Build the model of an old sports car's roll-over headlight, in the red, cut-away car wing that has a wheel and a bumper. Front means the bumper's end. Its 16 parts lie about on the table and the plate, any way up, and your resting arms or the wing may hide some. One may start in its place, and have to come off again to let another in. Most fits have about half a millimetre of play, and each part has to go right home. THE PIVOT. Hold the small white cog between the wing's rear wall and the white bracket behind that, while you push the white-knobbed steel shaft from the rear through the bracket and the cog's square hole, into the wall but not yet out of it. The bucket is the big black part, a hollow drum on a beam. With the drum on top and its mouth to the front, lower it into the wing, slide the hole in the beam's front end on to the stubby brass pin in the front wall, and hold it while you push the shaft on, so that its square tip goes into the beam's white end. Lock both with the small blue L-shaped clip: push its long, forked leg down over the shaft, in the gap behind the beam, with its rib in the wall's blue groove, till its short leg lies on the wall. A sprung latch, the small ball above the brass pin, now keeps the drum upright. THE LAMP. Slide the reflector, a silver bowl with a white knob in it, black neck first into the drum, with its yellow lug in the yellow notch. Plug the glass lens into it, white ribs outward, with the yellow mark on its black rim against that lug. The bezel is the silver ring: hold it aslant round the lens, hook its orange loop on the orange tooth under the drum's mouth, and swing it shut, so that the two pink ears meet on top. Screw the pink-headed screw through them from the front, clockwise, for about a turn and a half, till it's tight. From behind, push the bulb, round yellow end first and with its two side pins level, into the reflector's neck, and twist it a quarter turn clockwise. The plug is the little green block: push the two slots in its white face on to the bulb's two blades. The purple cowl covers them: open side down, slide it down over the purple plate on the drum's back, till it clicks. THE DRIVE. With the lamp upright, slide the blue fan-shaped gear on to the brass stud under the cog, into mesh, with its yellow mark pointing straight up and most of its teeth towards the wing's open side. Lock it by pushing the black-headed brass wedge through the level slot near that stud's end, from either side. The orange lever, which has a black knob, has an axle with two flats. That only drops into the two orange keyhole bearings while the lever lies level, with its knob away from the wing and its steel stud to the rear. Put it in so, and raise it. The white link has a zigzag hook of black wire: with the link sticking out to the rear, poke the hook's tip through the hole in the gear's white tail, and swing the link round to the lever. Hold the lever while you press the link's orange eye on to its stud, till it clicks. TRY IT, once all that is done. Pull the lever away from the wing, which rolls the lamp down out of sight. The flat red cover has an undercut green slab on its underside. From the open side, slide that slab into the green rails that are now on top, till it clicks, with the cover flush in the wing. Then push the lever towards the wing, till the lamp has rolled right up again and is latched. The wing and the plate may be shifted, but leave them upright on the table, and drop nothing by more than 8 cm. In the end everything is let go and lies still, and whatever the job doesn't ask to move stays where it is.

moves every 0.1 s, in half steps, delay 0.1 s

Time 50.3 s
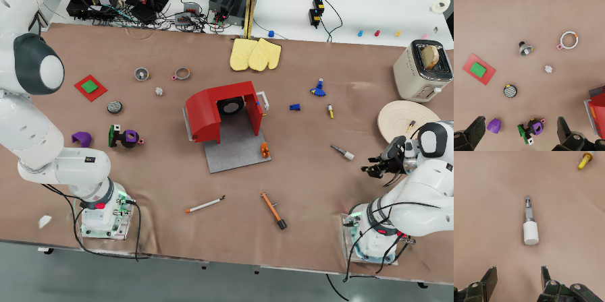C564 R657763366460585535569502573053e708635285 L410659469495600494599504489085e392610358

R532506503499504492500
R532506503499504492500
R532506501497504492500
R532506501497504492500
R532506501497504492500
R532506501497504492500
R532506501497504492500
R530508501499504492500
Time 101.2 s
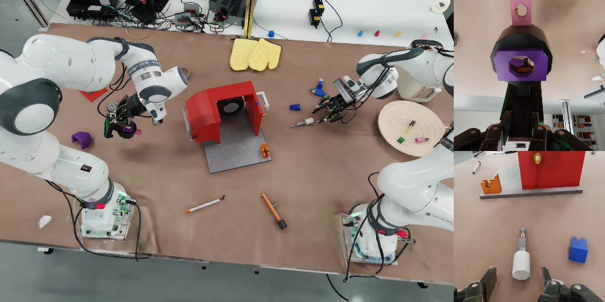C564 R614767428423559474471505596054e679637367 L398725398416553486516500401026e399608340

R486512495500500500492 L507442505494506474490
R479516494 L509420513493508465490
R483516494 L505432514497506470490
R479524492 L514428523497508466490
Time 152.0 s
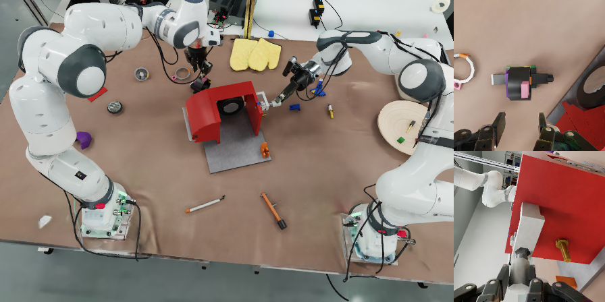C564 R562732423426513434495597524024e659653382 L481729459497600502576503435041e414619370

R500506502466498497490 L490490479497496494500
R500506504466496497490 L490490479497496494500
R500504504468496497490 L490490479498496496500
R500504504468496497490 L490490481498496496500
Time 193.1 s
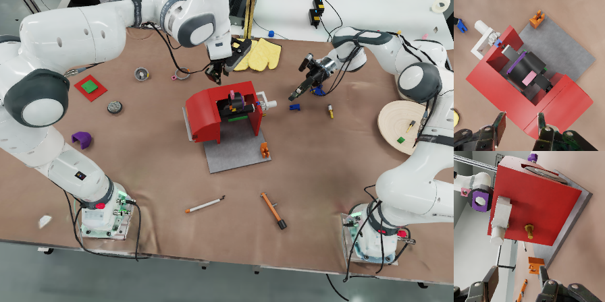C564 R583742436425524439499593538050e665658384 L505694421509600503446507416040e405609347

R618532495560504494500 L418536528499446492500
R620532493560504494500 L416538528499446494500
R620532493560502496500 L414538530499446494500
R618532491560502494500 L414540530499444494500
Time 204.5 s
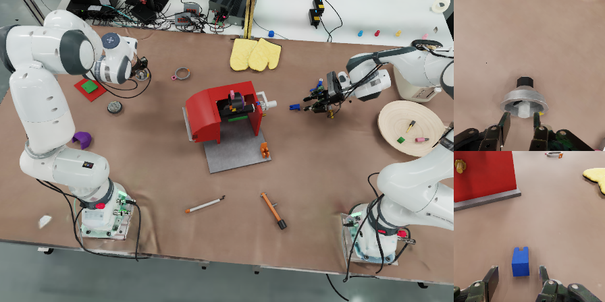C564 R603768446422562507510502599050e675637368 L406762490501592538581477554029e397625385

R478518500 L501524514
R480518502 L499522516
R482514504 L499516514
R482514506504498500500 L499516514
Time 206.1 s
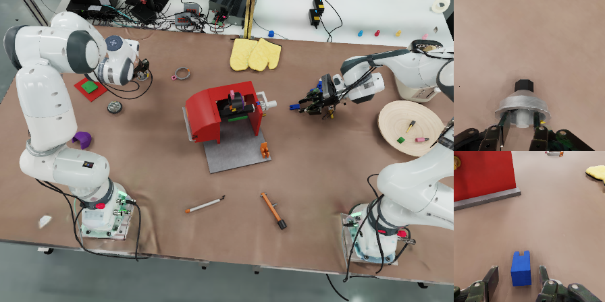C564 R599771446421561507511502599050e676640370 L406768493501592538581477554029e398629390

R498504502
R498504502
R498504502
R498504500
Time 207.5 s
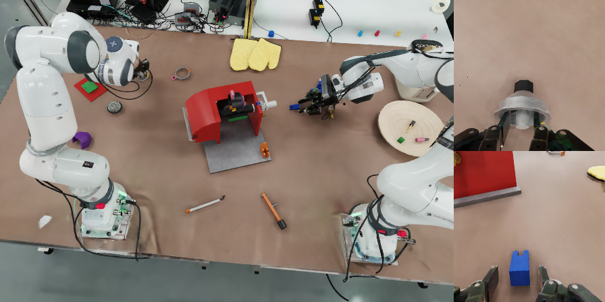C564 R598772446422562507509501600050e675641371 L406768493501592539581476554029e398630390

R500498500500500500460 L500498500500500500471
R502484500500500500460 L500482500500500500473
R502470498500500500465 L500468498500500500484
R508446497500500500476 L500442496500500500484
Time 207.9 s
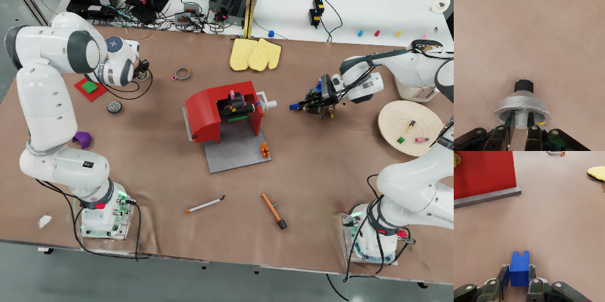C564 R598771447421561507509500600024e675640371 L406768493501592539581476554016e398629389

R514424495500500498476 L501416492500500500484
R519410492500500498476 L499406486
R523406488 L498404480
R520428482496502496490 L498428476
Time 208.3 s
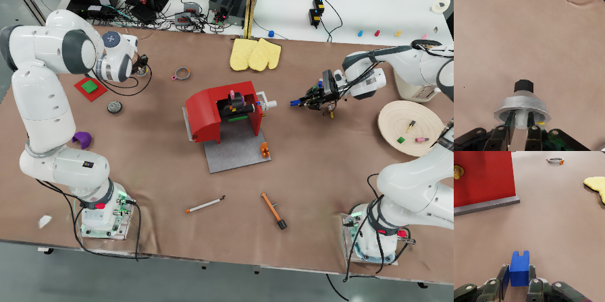C564 R598765449420560507508498600024e674637369 L406760494502591541581475553016e397626386

R518454474493502495490 L498456478
R513476471493502495490 L498478480
R509486471493502495490 L499492484
R508490473494502497490 L499494488
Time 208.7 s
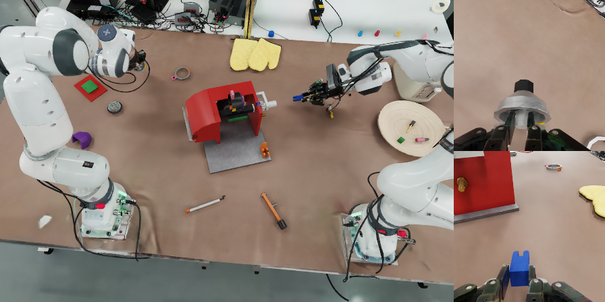C564 R600759449421560508508498600024e672633365 L406754493502591541581475553016e396622381

R508488475494502497490 L499492490
R510488477494502497490 L499490492
R510488477494504497490 L499490492
R510486477494504497490 L499490492
R510486479494504497490 L499490492
R510486479494502497490 L499490494
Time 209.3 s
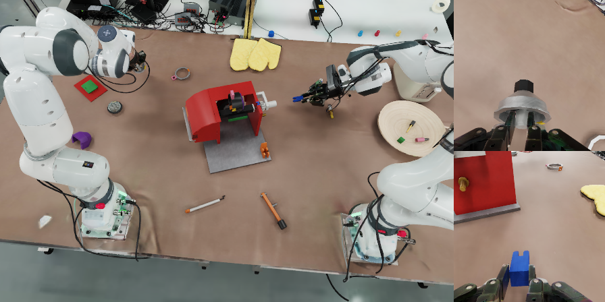C564 R600759449421560507508498600024e672633365 L406754492502592540581475553016e396622381

R510486479494502497490 L500488496
R510486479494502497490 L500490498
R510486479494502497490 L500494498
R508486479494502497490
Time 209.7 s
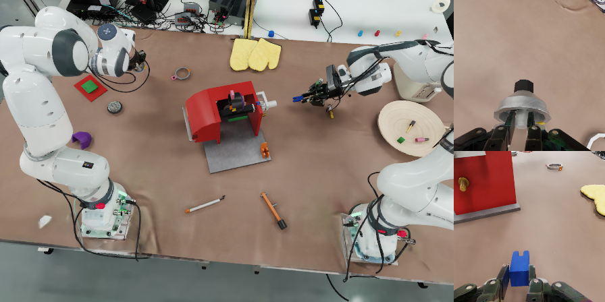C564 R600759449421560507508499600024e672633365 L406753492501592539581476553016e396621380

R508486481496502496490
R508490483
R507492485
R505494489
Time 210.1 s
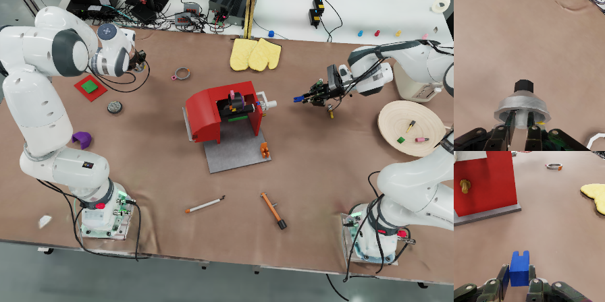C564 R600758447421561507509500600024e673632364 L406753492501592539581476553016e396621380

R503496490
R503496492
R503496492
R503496492
R503496494
R503496494
R504496496
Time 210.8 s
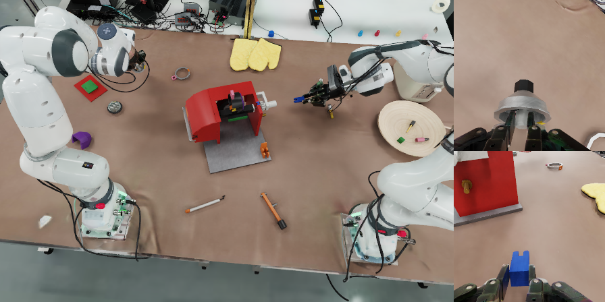C564 R600758447421561507509500600024e672631363 L406753492501592539581476554016e396621379

R504498496
R502498498
R502500498
hold
R491490513499498492490 L508482501502506502490
R480480526501496486490 L516464501503512506490
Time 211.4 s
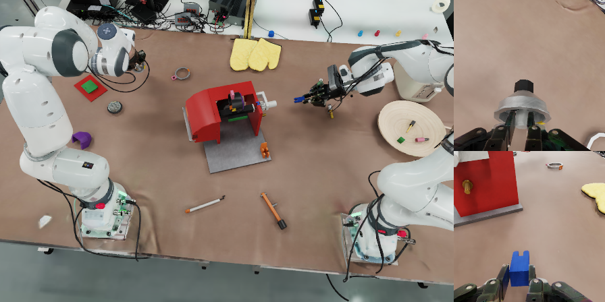C564 R600757446421561507509500600024e672630363 L406753491501592539581476554016e396621379

R454458542502494474490 L534432495507524509490
R431440559503492466490 L547406490507534511490
R407424561506490457490 L558386479509542511490
R395414558508490453490 L565376470511548511490
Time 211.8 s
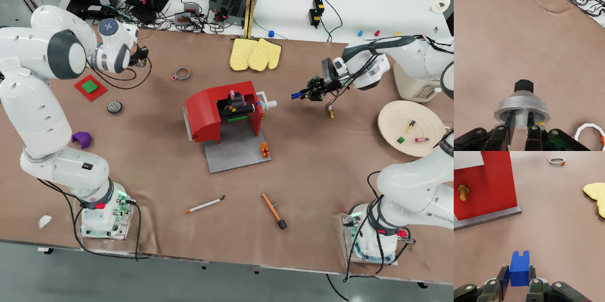C564 R593750451429570503505501600024e664627361 L413742492503591542587477543016e396617372

R390408544509490451490 L572378457511554509490
R391406536510490453490 L578382451511556505490
R392406522510492455490 L579394442508556501490
R393408512508492457490 L581404438508554497490
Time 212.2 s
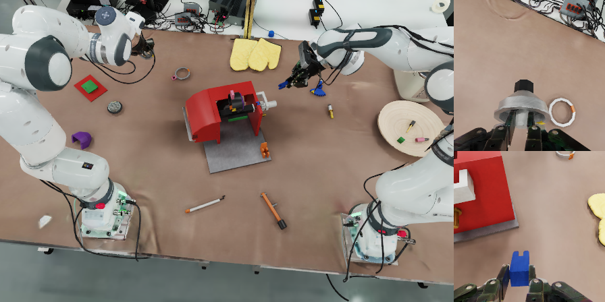C564 R577737454445583502500498600024e651623357 L424726487511589545595478521016e395612361

R408422501505492463490 L571426441508548495490
R419432497503492468490 L561442448505542493490
R431442496503492472490 L556454453505538493490
R456464506504494480490 L541470468504528496490
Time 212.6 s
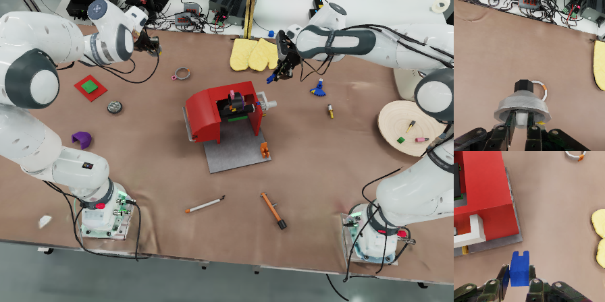C564 R560723451463593501495496600024e641620352 L436713477526587542596474496016e393608348

R454466500504494480490 L541474470503528494490
R451464492504494476490 L545476468503528492490
R442458485503494472490 L551474463503532490490
R447464491504494478490 L540478472503524492490
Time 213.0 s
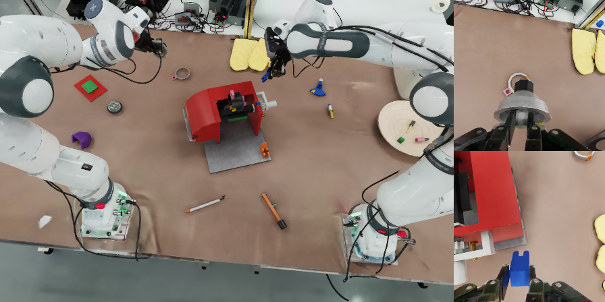C564 R554718448472596501492497600024e637620351 L442711472533586539594471484016e393607344

R444464483504494478490 L539478468503526492490
R448466479506492473490 L543480464503528490490
R445464471505492467490 L548482455503532486490
R454474484504494476490 L535484469503524490490
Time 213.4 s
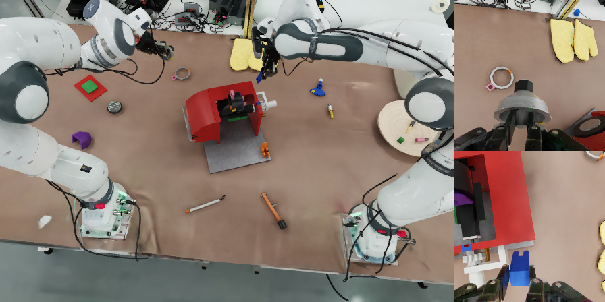C564 R547711442484599501489497599024e633620350 L449708465542584533590466473016e392607341

R453478474504494474490 L539486464503524488490
R459486468505492471490 L544488460503528486490
R461492465505492469490 L548490455503530486490
R462504455505490465490 L553492449503532484490
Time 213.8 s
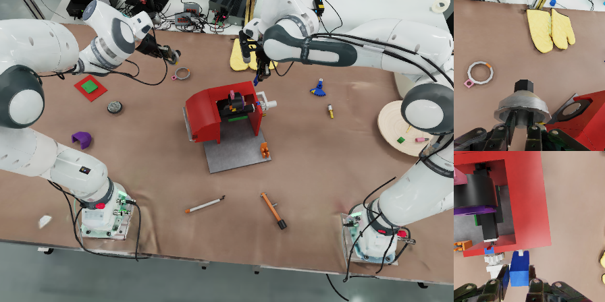C564 R542706433498600502485498599024e629620347 L456707458551582526583460462016e390607339

R469514451505490463490 L557492442502534482490
R476522458505490465490 L552492449503530484490
R485536465503492472490 L549496447502530482490
R493548470504492476490 L551496443500530480490
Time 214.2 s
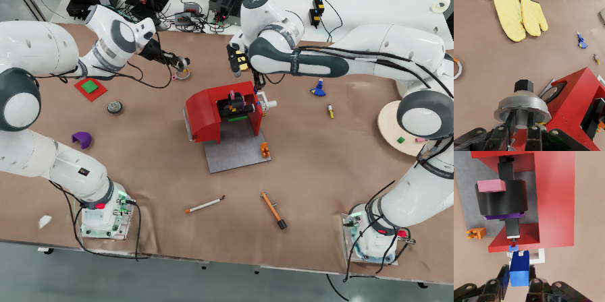C564 R541705422516599504480499598024e624621345 L465707448561578515572453450016e390607337

R500550480502494480490 L547498447500528482490
R499554494503496486490 L547500445500528482490
R496554504503496492490 L551502441500528480490
R491550513504496496490 L547502443500528480490
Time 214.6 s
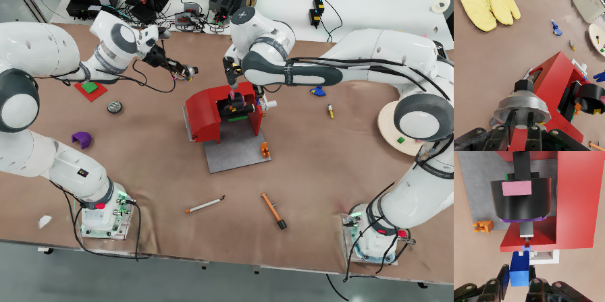C564 R542709416525597504478501598024e622621345 L473708436570571501557444440016e389607337

R488540517 L547504441500528480490
R484532520 L547506441498526478490
R480526520 L547508443498526478490
R480524520 L547512441498526478490
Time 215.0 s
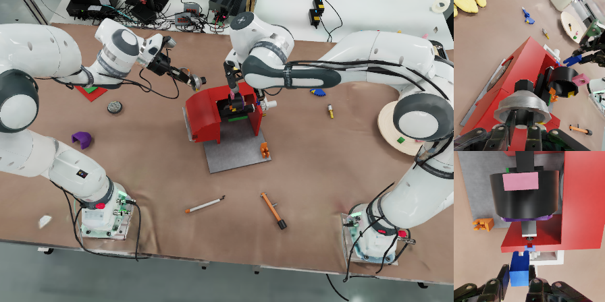C564 R543712416526596504478502598024e622621345 L480708423576564487542437435016e389607337

R480524518 L549516443496526478490
R480524518 L548520449496524480490
R480524518 L545524464497518484490
R480524518 L540526476499514486490
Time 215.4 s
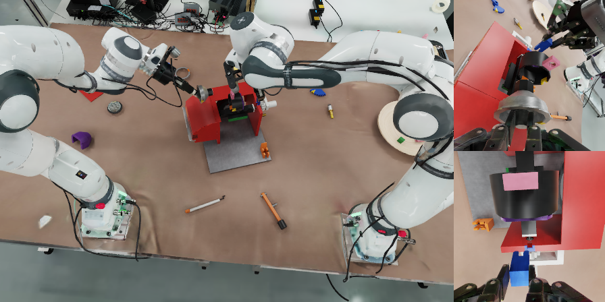C564 R543712416526596504478502598024e621622345 L486709411579556474526431432016e390607338

R480524520 L537526487499508490490
R481522516 L534524495501506492490
R485516511 L530522499501504492490
R489508509 L525520506501502494490
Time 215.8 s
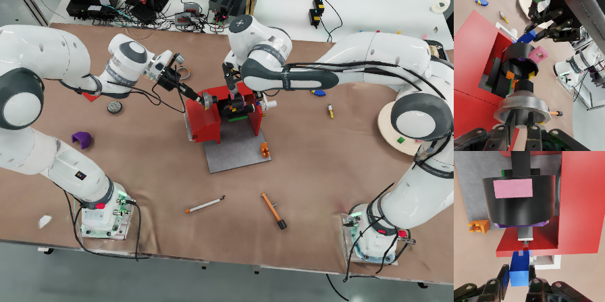C564 R542714417526596506477500597024e621622345 L490710406579552469521429432016e391607340

R491502509 L523520510
R491502509 L523522514
R491502509 L526524516
R491502509 L528526518
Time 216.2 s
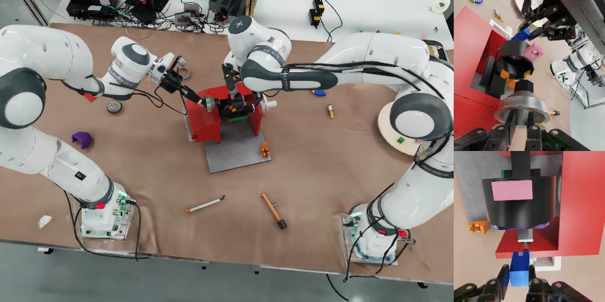C564 R542714417526596506477501597024e621622346 L492711404580551467519428433016e392607341

R491502509 L526526520
R491502509 L522526524
R491502507 L517522527506496499490
R493500507 L515520529506496499490
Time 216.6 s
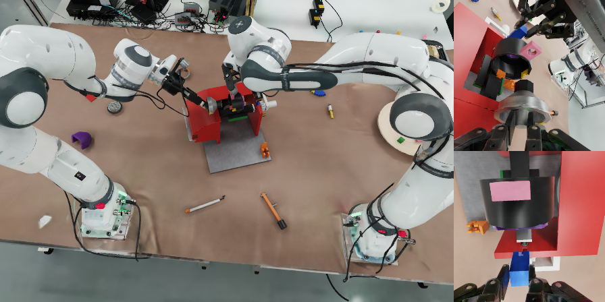C564 R541715417526596506477500597024e620622346 L493712402580550466518428433016e392607341

R492500505 L515520531506496499490
R494500505 L515520531506496499490
L515520531506496499490
L515520531506496499490
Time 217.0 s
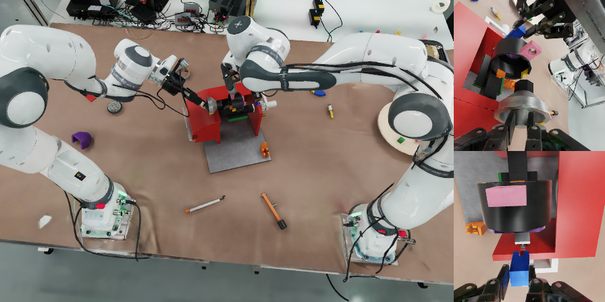C564 R541715418526596507477500597024e620623346 L493712402580550466517428433016e393607342

L515520531506496499490
L513518529
L510512523
L507506515
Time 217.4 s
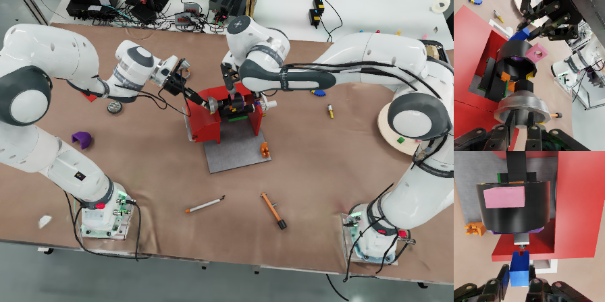C564 R540715418526596507477500597024e620623346 L494714404580551468518429432016e394607343

L503500512
L501498508
L499496508
R504498498 L499496506
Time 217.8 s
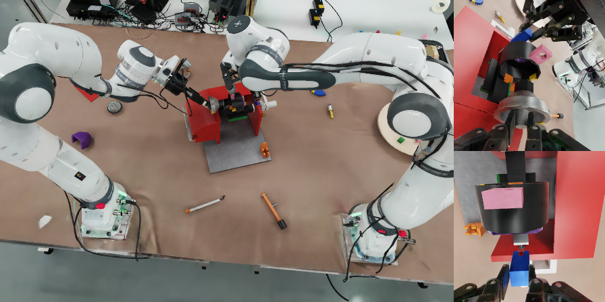C564 R540715418525597507477500597024e620623347 L495715405580551468518429432016e395608345

R504498498 L499496506
R504498498 L499496506
R504498498 L499496506
R504498498 L499496506
L499496506
L498496504
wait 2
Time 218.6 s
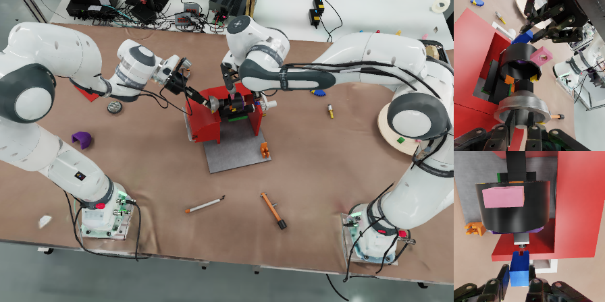C564 R540715418526596506477500597024e620623347 L495714406580551469518429432016e395608345

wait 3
R500502500
R500506500
R502512500498502500490
R502518500
R502524500
R502528500498502502490
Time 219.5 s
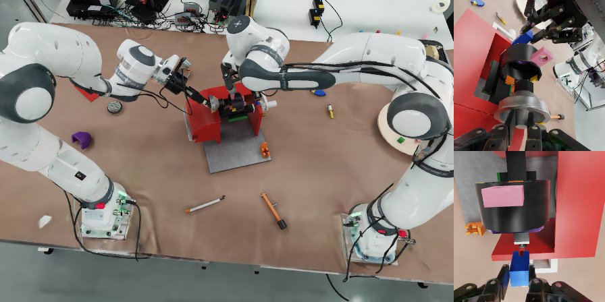C564 R541715418526596506477500597024e620623347 L495714406580551469518429432016e395608345

R502524500
R500518500
R506518501
R510520503
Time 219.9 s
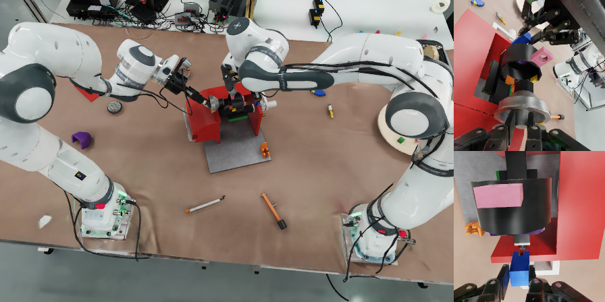C564 R541717418527596505478501597024e619624347 L495714406580551469518429432016e395608345

R510524503
R508528501
R508530499
R508532499
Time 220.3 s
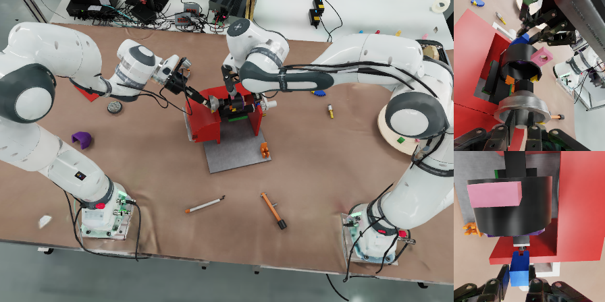C564 R541719418526596505477501597024e619624347 L495714406580551469518429432016e395608345

R506530501
R506528503
R506524503
R506522503
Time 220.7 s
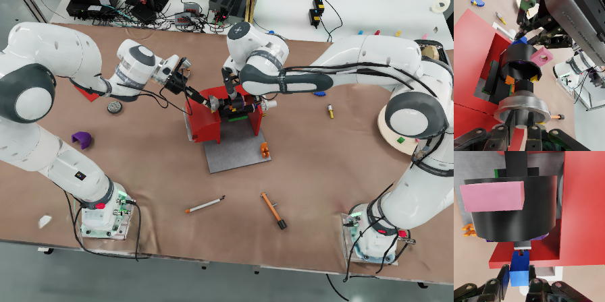C564 R541721418526596505477501597024e619624348 L495714406580551469518429432016e395608345

R506520503500506502490
R506518503500510502490
R506518499500508500490
R508518495498506500490
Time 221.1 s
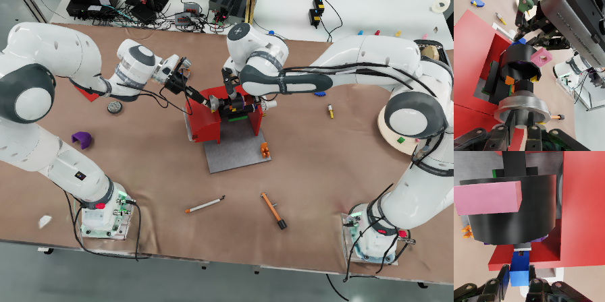C564 R541721418526596505480501598024e619624348 L495714406580551469518429432016e395608345

R508518499498496500490
R506516503498486502490
R507516507500486502490
R505514512500488502490
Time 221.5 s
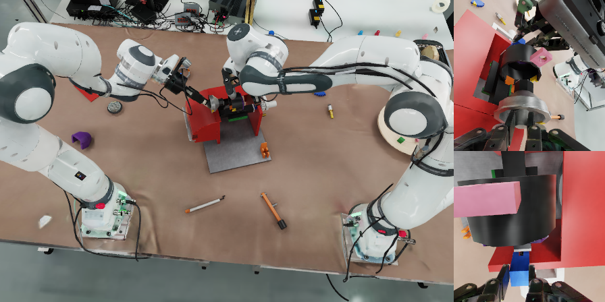C564 R541722418526596505479501598024e619624348 L495714406580551469518429432016e395608345

R505518508500494502490
R504522502498500502490
R502524500
R502524500
R502524500
R502524500
R502524500
R504522500
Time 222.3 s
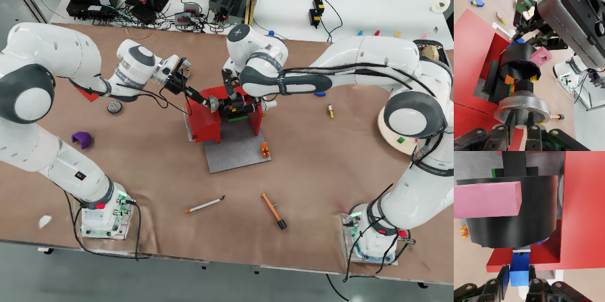C564 R541723418526596505478501597024e619625348 L495714406580551469518429432016e395608344

R504514498
R504502498
R504496498
R504496498
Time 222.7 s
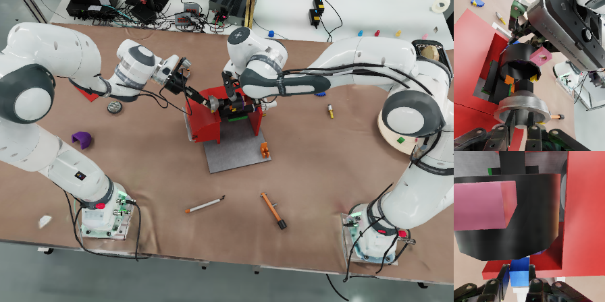C564 R541726418526596504478501597024e619625349 L495714406580551469518429432016e395608344

R504496498
R504496498
R504496498
R504496498
R504496498
R504496498
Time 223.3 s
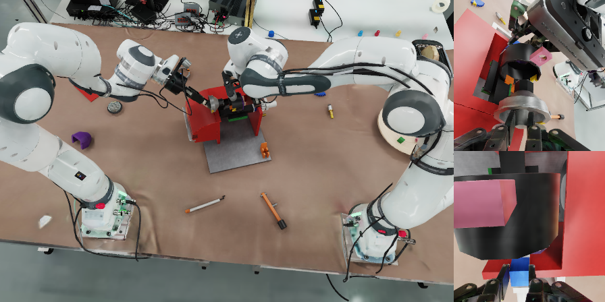C564 R541726418526597504478502597024e619625349 L495714406580551469518429432016e395608344

R502496498
R502496498
R502496498
R502496498
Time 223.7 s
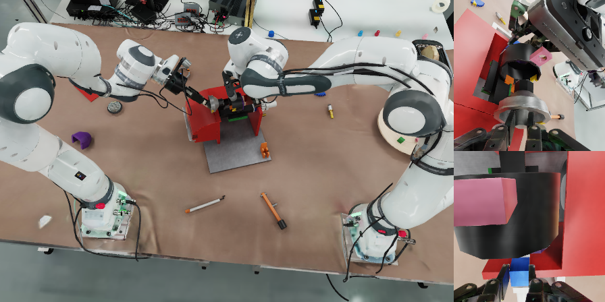C564 R541726418525597505478501597024e619625349 L495714406580551469518429432016e395608344

R504508498
R504520498498504498490
R501522494498500498490
R501524490496496498490
R501524492496498498490
R501524494
R502512496498500498490
R500502498
R500502498500500500526
R500502498500500500526
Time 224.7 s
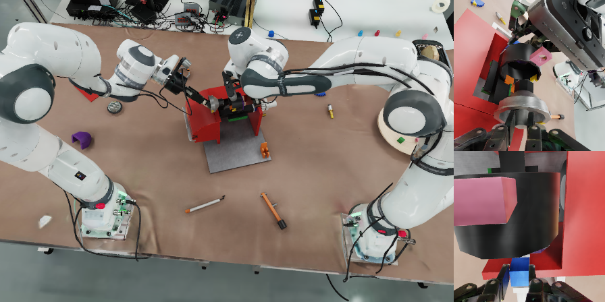C564 R541726418525597505478501598024e619625349 L495714406580551469518429432016e395608344

R500502498500500500526
R500500500500500500520
R496498500500500500508
R494496503
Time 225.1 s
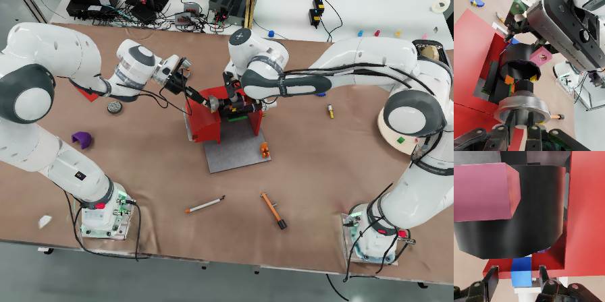C564 R542726418526597504478502598050e619625349 L495714406580551469518429432016e395608344

R494496503
R494496503
R494496503
R494496503
R494496503
R494496503
R494496503
R494496503
R488488499
R482478496
R479462492
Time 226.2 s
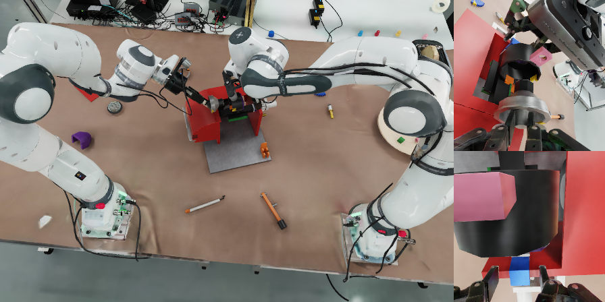C564 R541725419525597505478500598050e619625349 L495714406580551469518429432016e395608344

R479450486
R508454483494498497492
R538464480487496495492
R572484479483496494492
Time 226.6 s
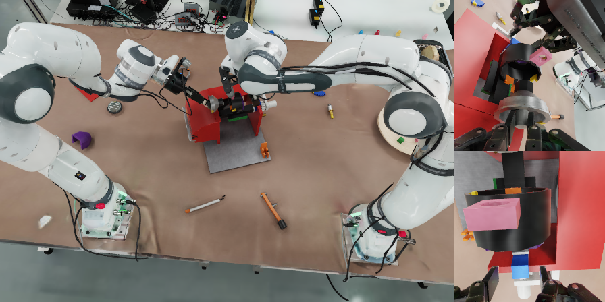C564 R540718418525597505478501597043e620624348 L495714406580551469518429432016e395608344

R595498481482494496500
R607508482482494496500
R615514479482494496500
R614516477484492497500
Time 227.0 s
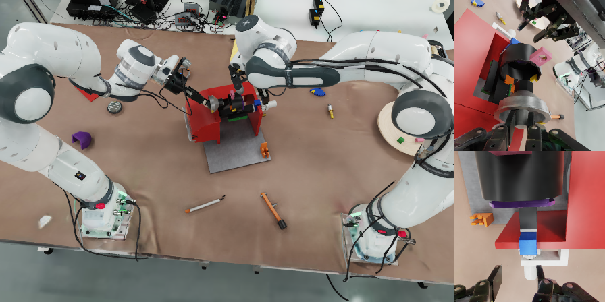C564 R552718417528596498477509597042e624621346 L495714406580551469518429432016e395608344

R612516474484492499500
R586512476488494501500
R584514478488494503500
R587514480490494503500
